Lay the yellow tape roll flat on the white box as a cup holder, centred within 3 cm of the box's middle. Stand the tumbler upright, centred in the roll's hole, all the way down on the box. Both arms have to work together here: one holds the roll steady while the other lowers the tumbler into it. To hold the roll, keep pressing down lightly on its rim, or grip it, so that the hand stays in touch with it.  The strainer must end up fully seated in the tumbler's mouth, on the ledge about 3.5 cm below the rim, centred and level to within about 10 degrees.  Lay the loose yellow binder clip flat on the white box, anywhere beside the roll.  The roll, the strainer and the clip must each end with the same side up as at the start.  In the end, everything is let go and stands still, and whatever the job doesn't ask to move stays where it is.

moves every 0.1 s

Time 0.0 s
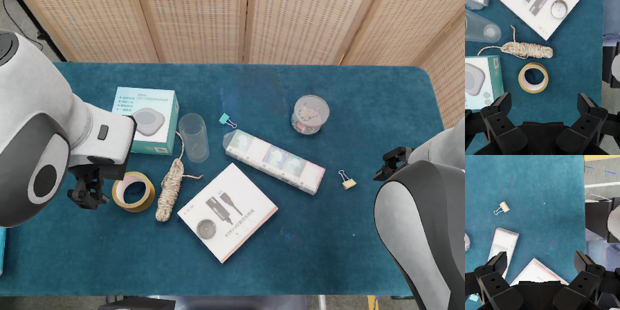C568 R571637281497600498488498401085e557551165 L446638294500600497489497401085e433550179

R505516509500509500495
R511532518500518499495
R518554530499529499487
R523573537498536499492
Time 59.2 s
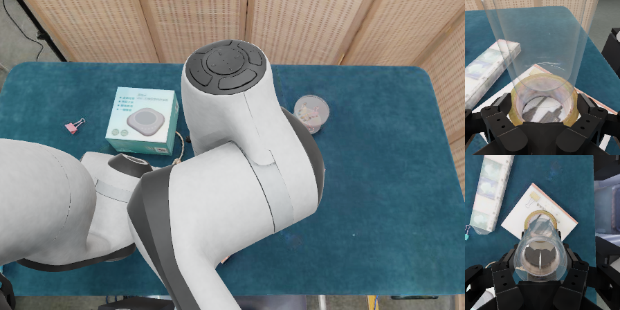C568 R500638290500600498488498401060e554544188 L500686290583555490488500401085e444547240

R500520499 L499507501
R501517499 L499507501
R501516499 L499507501
R501515499 L499507501
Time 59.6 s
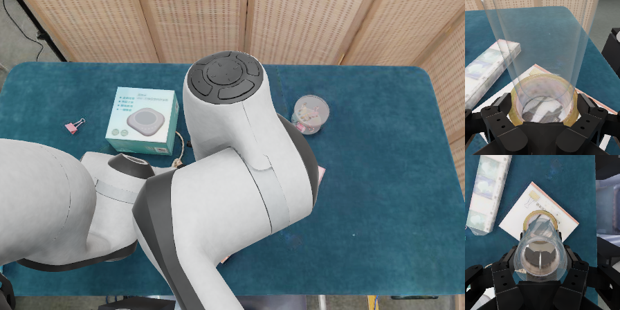C568 R500641290500600498488498401060e553544190 L500686290583555490488500401085e444547240

R501515500 L499507501
R501516500 L499507501
R501513500 L499507501
R501511499 L499507501
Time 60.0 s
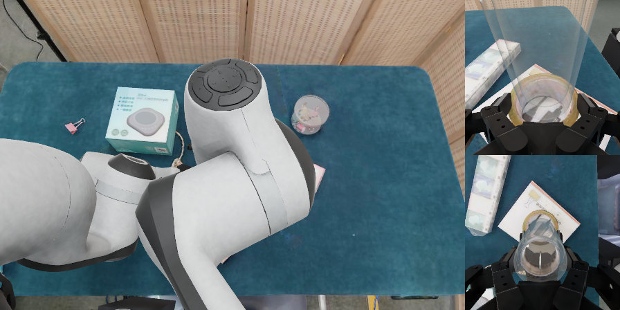C568 R500644290500600498488498401060e553543190 L500686290583555490488500401085e444547240

R502508499 L499508501
R502506499 L499508501
R502506499 L499508501
R502505499 L499508501
R502505499 L499507501
R502505499 L499507501
R502505499 L499507501
R502505499 L499507501
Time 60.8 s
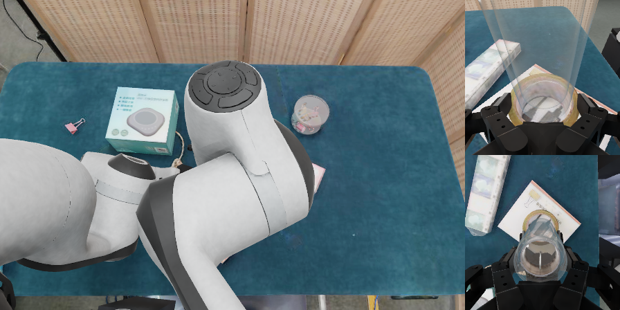C568 R500645290500600498488498401060e553543191 L500686290583555490488500401085e444547240

R502505499 L499507501
R503503499 L499507501
R503500499 L499507501
R503498500 L499507501
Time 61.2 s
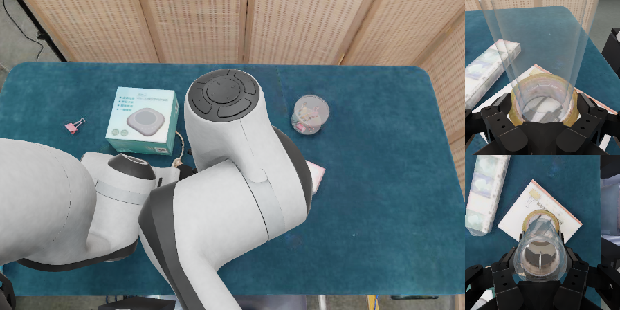C568 R500646290500600499488499401060e553543191 L500686290583555490488500401085e444547240

R503497500 L499507501
R503497500 L499507501
R503497499 L499507501
R503497499 L499507501
R503497499 L499508501
R503497499 L499508501
R503497499 L499508501
R503497499 L499508501
R503498499 L499507501
R503499500 L499507501
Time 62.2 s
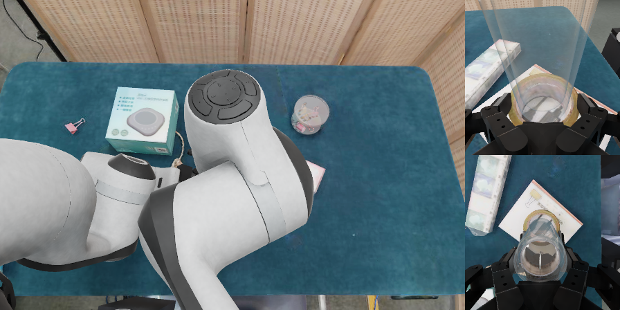C568 R500646290500600500488500401060e553544190 L500686290583555490488500401085e444547240

R502500500 L499507501
L499507501
L499507501
L499507501
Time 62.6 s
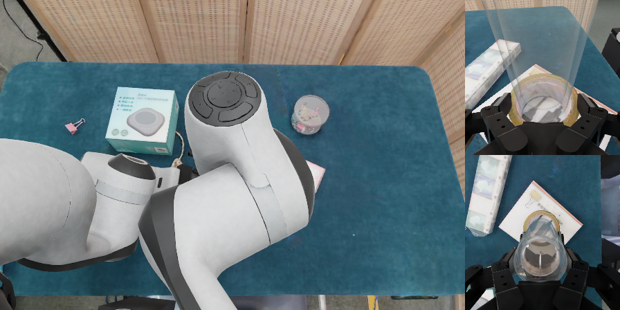C568 R500645290500600500488500401060e553544189 L500686290583555490488500401085e444547240

R501503501 L499507501
R501506501 L499507501
R500508500 L499507501
R500509500 L499507501
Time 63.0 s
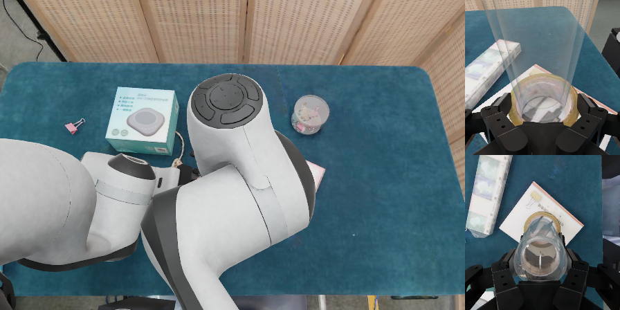C568 R501647290500600501488501401060e553544189 L500686290583555490488500401085e444547240

R499510500 L499507501
R498510501 L499507501
R498511501 L499507501
R497512501 L499507501
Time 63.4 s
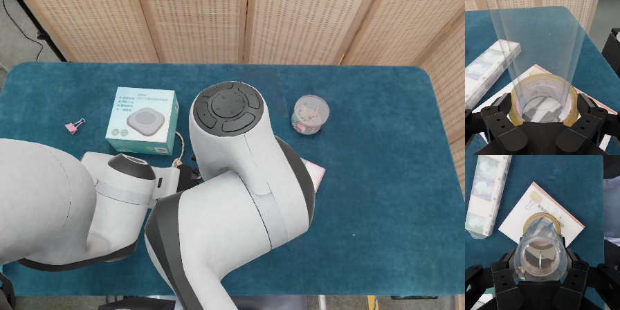C568 R502649290500600502488502401060e553544189 L500686290583555490488500401085e444547240

R497512502 L499507501
R496513502 L499507501
R496514502 L499507501
R496514503 L499508501
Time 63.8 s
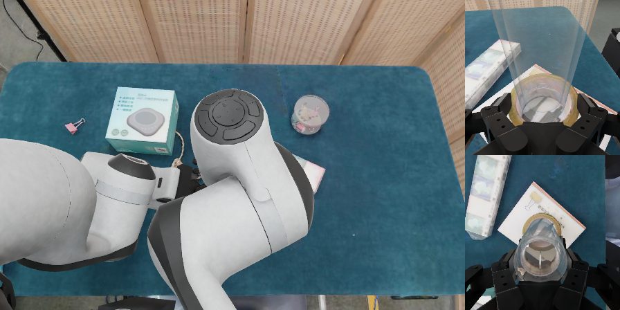C568 R502651289501600502488502401060e553544189 L500686290583555490488500401085e444547240

R496515503 L499508501
R496516503 L499508501
R496516503 L499508501
R495516503 L499508501
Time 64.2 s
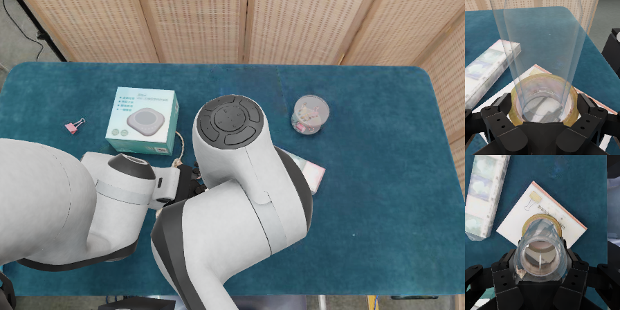C568 R502653289500600502488502401060e552544190 L500686290583555490488500401085e444547240

R495516503 L499508501
R495515503 L499508501
R495515504 L499508501
R495516504 L499508501
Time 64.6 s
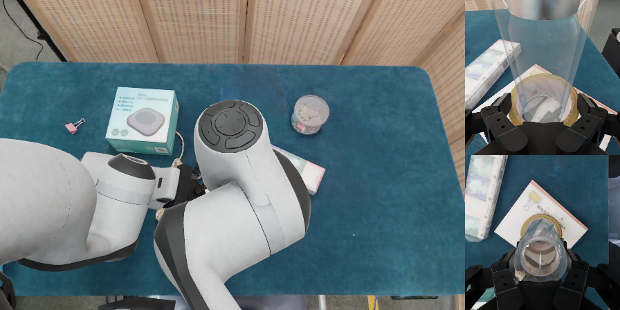C568 R502656289500600502488502401060e552543192 L500686290583555490488500401085e444547240

R495515504 L499508501
R495516503 L499508501
R496516503 L499508501
R496515503 L499508501
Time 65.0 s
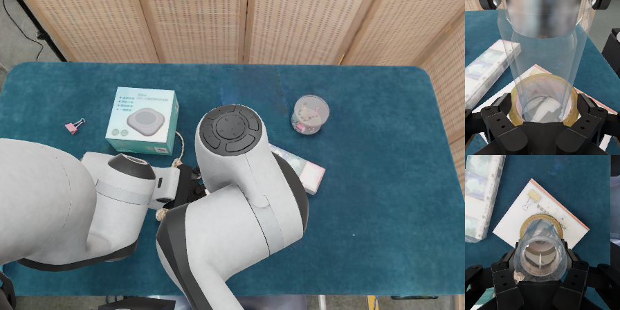C568 R502659289500600502488502401060e552543193 L500686290583555490488500401085e444547240

R496515504 L499508501
R496514504 L499508501
R496512504 L499508501
R496510503 L499508501
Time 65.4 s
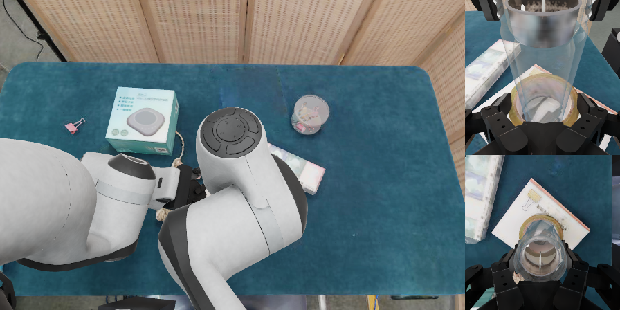C568 R502660289500600502488502401060e552543194 L500686290583555490488500401085e444547240

R496509503 L499508501
R496509503 L499508501
R496509503 L499508501
R496509503 L499508501
R496509503 L499508501
R496509503 L499508501
R500500500500500500490 L499508501
R500500500 L499508501
L499508501
L499508501
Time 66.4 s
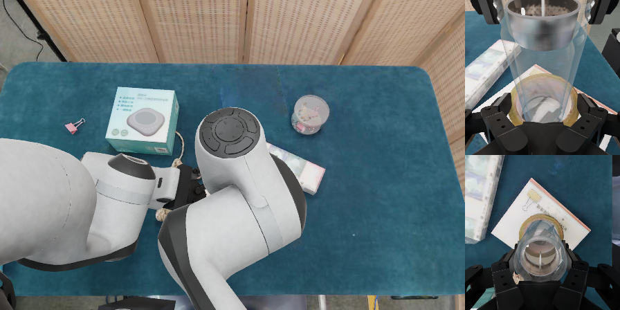C568 R502661289500600502488502401060e552543195 L500686290583555490488500401085e444547240

R500500500500500500525 L499508501
R500500500500500500525 L499508501
R500500500500500500525 L499508501
R500500500500500500521 L499508501
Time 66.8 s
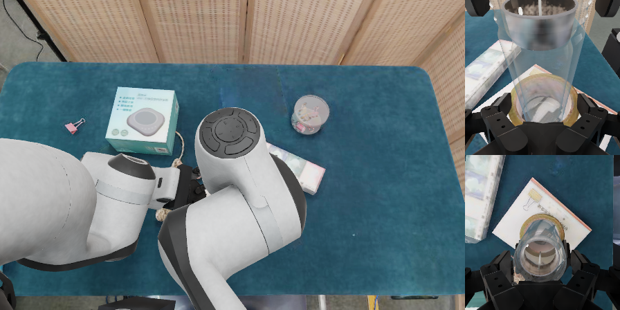C568 R502660290500600502488502401081e552543195 L500686290583555490488500401085e444547240

R501500498499500500508 L499508501
R501500498 L499508501
L499508501
L499508501
L499508501
L499508501
L499508501
L499508501
L499502501
L499496501
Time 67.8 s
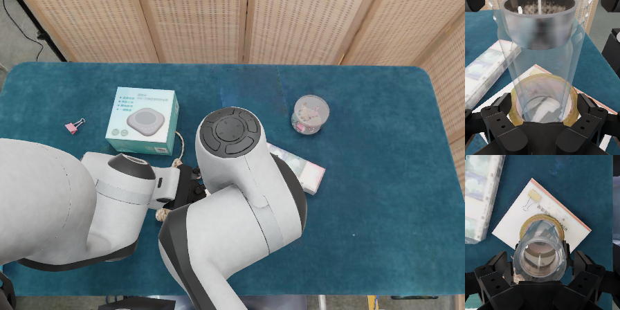C568 R502660290500600502487502401085e552543195 L500686290583555490488500401085e444547240

R499486499 L496489501
R499472499 L494481502
R498454500 L480471503
R497440500 L467462502
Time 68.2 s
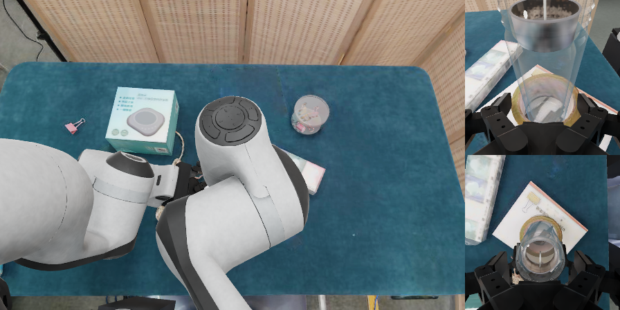C568 R502656290501600500486500401085e552543194 L499684292583555490487501401085e443547239

R497439499 L456455502
R497445497503498501500 L451453501
R497462495502498501500 L462462496
R497476494501498501500 L474472490
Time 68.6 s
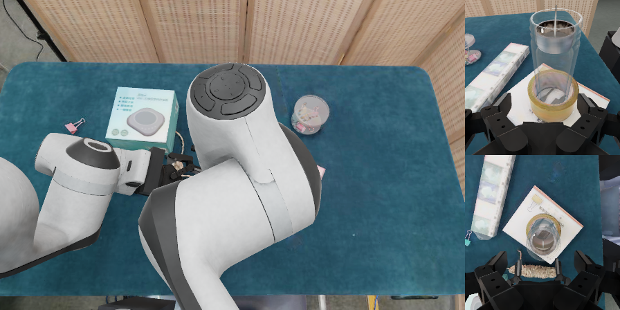C568 R502642291502600501486502401085e553544187 L487675296583555491488502401085e437544231

R498487495 L487482486
R497492495 L494489484497501502500
R497494496501498502500 L496492485497501502500
R497493496501498502500 L496492486497501502500
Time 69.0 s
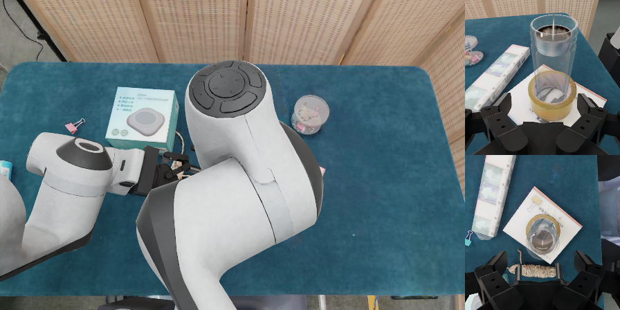C568 R502641290502600501486501401085e553544186 L486673296583554492489502401085e436544228

R497493496501498502500 L495492487498501502500
R497493496501498502500 L495492487498501502500
R497493496501498502500 L495492487498501502500
R497494496501498502500 L495492487498501502500
R497494496 L495492487498501502500
R498495496 L496492489
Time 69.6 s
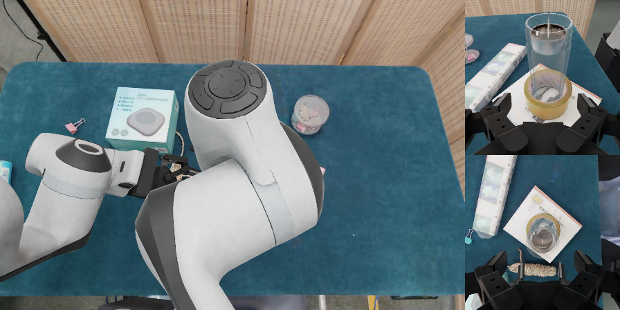C568 R502640290501600502486502401085e554544186 L485673294583555489487500401085e436544228

R498496496 L498491493
R499498497 L500492497
R499498497 L500494499
R499498497 L500496500
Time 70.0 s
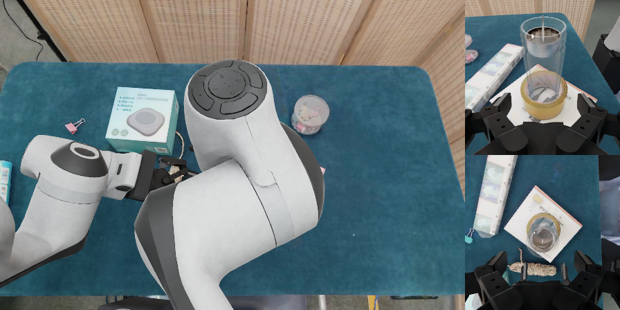C568 R502640290501600502487502401085e554544186 L484672292583555490488500401085e436543225

R499498496 L500497501
R499498496 L501497501
R498498496 L501497501
R498498496 L501497501
R498498496 L501497501
R499498496 L501497501
R499498497 L501497501
R500499497 L500497501
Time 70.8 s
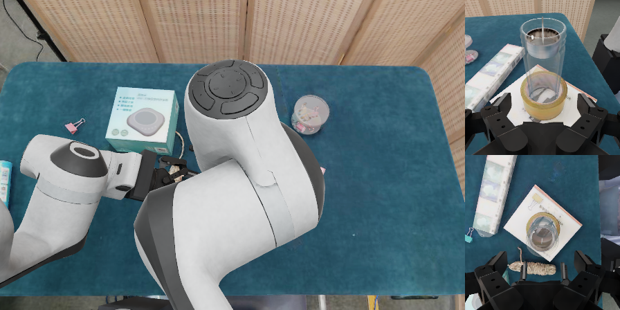C568 R502639290501600502487502401085e554544185 L484671292583555490488500401085e435543224

R500499497 L500498501
R500499497
R500499497
R500499497
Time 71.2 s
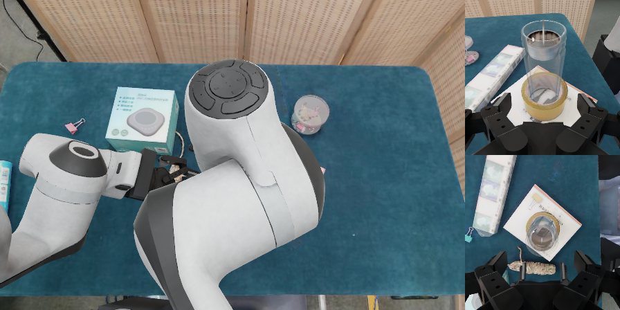C568 R501639290500600502487502401085e554544185 L484671292583555490488500401085e435543223

R500499497
R501500498
R501501498
R501501499
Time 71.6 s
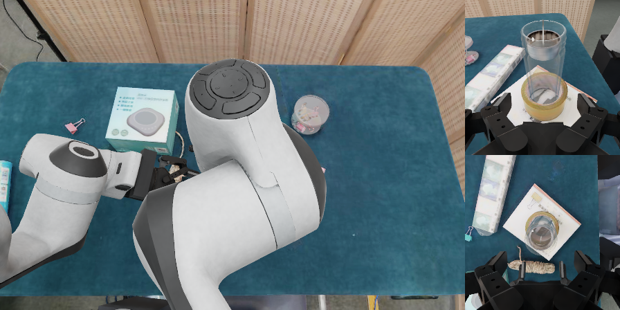C568 R501639289500600502487502401085e554544185 L484671292583555490488500401085e435543223

R501502499
R501502499
R501502499
R501502499
R501502499
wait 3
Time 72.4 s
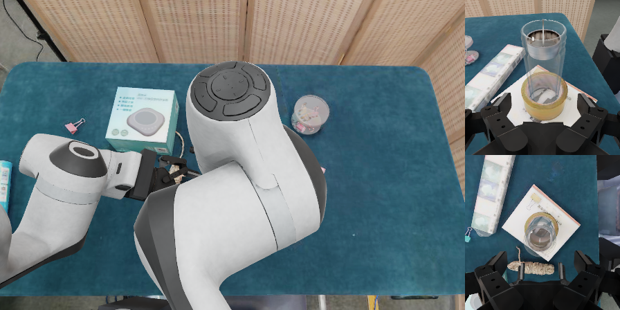C568 R502639289500600502487502401085e554544184 L484671292583556490488500401085e435543223

hold
hold
hold
hold
